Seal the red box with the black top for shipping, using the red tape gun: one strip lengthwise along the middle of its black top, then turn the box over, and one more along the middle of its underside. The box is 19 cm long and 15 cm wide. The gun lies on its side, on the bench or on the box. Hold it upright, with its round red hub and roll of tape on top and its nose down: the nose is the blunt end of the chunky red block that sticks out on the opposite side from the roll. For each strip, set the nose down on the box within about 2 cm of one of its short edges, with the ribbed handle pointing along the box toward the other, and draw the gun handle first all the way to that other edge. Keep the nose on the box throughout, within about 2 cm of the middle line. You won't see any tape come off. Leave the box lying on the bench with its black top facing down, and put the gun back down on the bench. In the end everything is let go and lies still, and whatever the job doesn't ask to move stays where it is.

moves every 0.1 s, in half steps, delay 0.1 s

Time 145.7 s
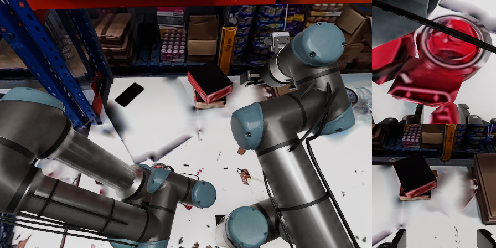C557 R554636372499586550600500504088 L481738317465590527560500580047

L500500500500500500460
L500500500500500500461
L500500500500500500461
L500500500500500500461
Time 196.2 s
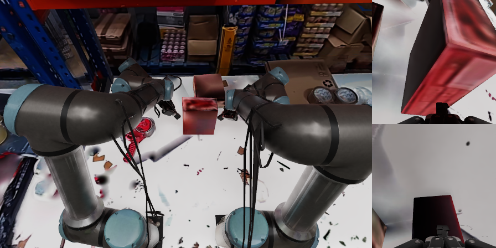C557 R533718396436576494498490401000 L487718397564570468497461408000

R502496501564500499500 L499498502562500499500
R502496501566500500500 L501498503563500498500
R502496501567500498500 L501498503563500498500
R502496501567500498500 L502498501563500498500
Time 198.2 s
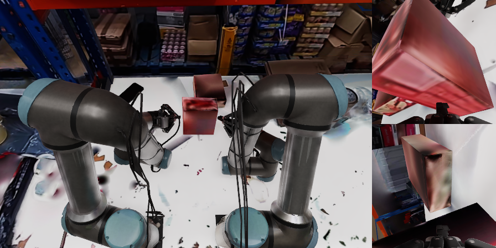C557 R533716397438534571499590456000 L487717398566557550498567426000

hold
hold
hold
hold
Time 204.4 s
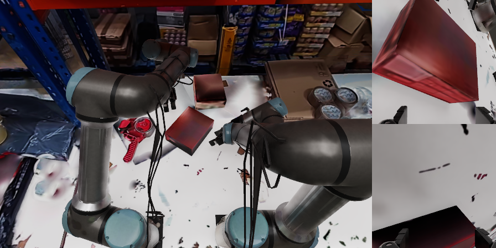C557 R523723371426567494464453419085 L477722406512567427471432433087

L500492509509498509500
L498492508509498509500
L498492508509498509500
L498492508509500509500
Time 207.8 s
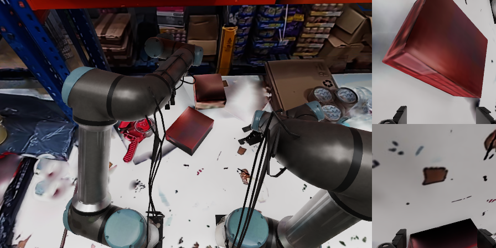C557 R556721373425566505464466413087 L477719409504576436481437425087

R712466420533504507500
R703462403535504507500
R692458390536506506500
R676456382537506507500
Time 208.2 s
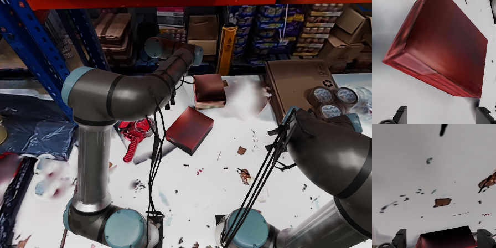C557 R582717365423563515463476410087 L477719409504576436481437425087

R657454378536506506500
R638454379534506505500
R617456386532506504500
R595460397529506502500
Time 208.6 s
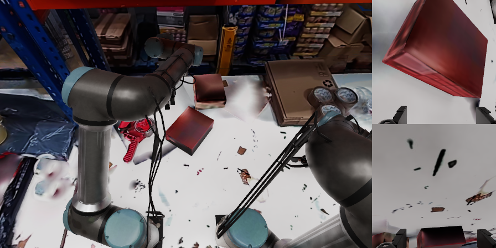C557 R602712351422558526462489408087 L477719409504576436481437425087

R574468415524506502500
R551476436518504501500
R532484458511504501500
R518492476506502501500
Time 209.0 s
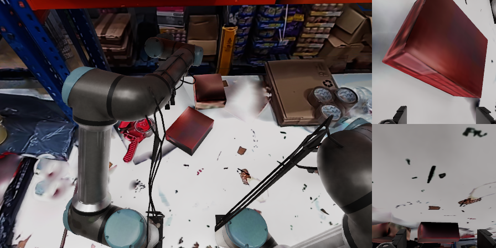C557 R612708340423554533460498409087 L477719409504576435481437425087

R509496487
R504498493
hold
hold
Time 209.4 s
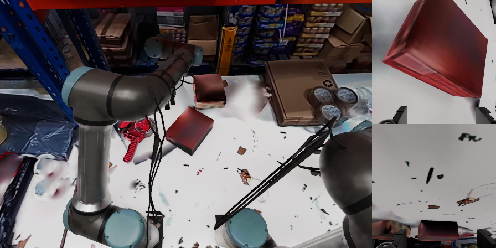C557 R613707338423553535459500409087 L477719409504576435481437425087

L496500498502498501500
L491500495504494505500
L481498492509486509500
L471494486514478517500
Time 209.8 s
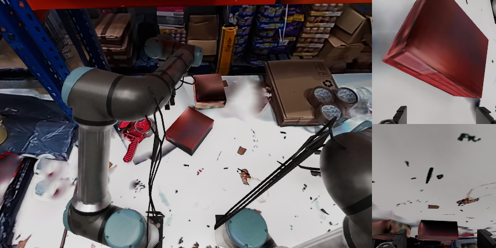C557 R613707338423553535459500409087 L476720409504577436482437424087

L460490478520468522500
L447490471526460528500
L437490461530450532500
L427490454534440534500
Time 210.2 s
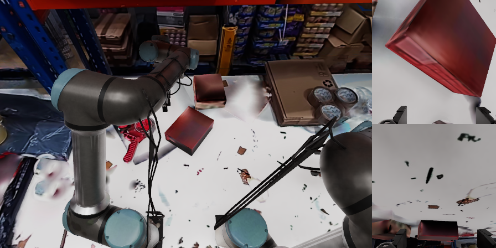C557 R613707338423553535459500409087 L472719407504581442496442418087

L420490445537432536500
L414492437542424536500
L409496428543418535500
L406498422545414534500
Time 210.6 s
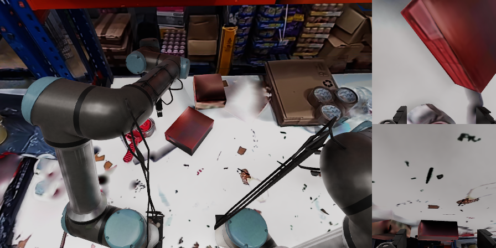C557 R613707338423553535459500409087 L463718401505590456527457414087

L407502415546410529500
L407504411545408527500
L411508408545408522500
L414510408543410517500
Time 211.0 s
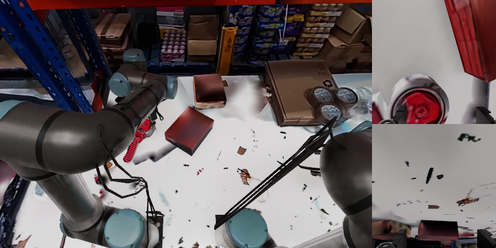C557 R613707338423553535459500409087 L452718391505597476562478424087

L419512410541416513500
L426514414538422509500
L436514422533428507500
L444514431529438505500
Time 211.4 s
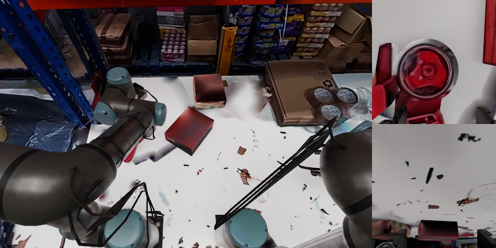C557 R613707338423553535459500409087 L442720380504600495586494449087

L455512444524450502500
L467508460518464501500
L480506473512476500500
L488502484507486499500
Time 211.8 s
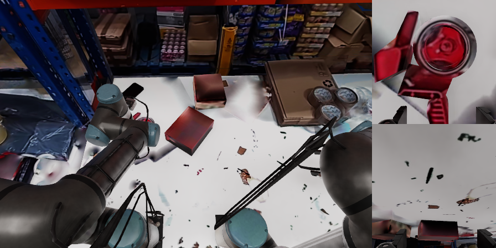C557 R613707338423553535459500409087 L436721373503600506595499469087

L495500493504494500500
L497500496
hold
hold
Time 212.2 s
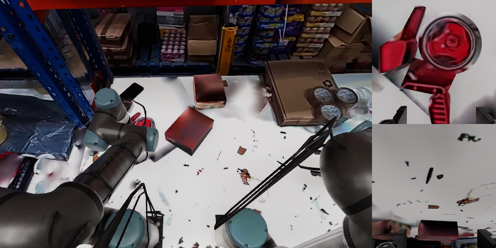C557 R613707338423553535459500409087 L435722372502600508596500472087

hold
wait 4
L501512503
L501522507
L501534510
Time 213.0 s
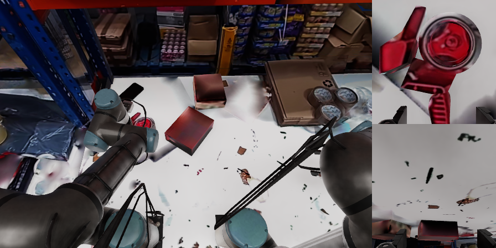C557 R613707338423553535459500409087 L435722372502600509596500472087

L503540511
L503544511
L504546509
L502548508
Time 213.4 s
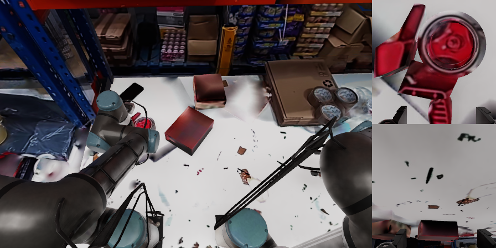C557 R613707338423553535459500409087 L435726373502600509596500472087

L502548505
L500548504
L501546503
L501542503
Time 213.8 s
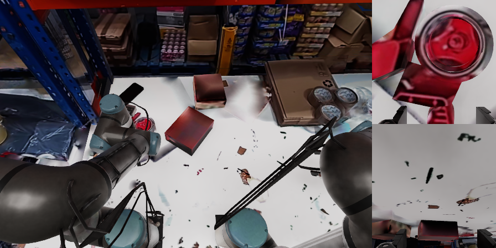C557 R613707338423553535459500409087 L436732374502600509596500472087

L501538503
L501532503
L500528500
L500520500498498499460
